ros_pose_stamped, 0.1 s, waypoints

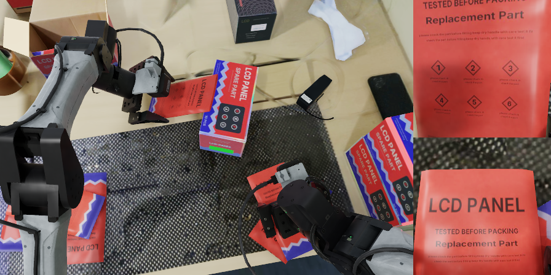R 252 -113 23, 53 19 -83, 33 -94 0, 98. L 494 124 46, -5 -76 -65, -98 18 -13, 98. Camera 108 56 747, 37 -2 -93, -7 -100 0
right_pose: {position: {x: 0.2521, y: -0.1130, z: 0.0227}, orientation: {x: -0.942, y: -0.162, z: -0.289, w: 0.050}}
right_gripper: {position: 0.0982}
left_pose: {position: {x: 0.4936, y: 0.1240, z: 0.0455}, orientation: {x: 0.561, y: -0.714, z: 0.313, w: 0.278}}
left_gripper: {position: 0.0982}

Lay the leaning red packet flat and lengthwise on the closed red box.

right_pose: {position: {x: 0.2512, y: -0.1138, z: 0.0225}, orientation: {x: -0.942, y: -0.164, z: -0.288, w: 0.047}}
left_pose: {position: {x: 0.4944, y: 0.1177, z: 0.0357}, orientation: {x: 0.562, y: -0.708, z: 0.312, w: 0.292}}
